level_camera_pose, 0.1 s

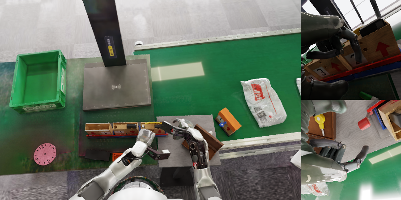R 128 1194 381, -41 90 -10, 0 11 99, 70, tips 23 101 125, 22 182 122, 2 108 56, -15 114 66, -36 110 60. L -11 1192 312, -5 99 11, -47 7 -88, 34, tips 21 -112 123, 23 -155 127, 2 -109 60, -15 -115 69, -37 -114 64. Camera 1300, -1 90 43, 100 1 0
R532798345459590490500511599070t500500500i500500500m500500500r500500500l500500500 L497798328495599511453507412034t500500500i500500500m500500500r500500500l500500500

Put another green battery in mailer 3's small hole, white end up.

R532799345459590490500511599073i500499500 L498800327492599513450507413037t500499499i500501500
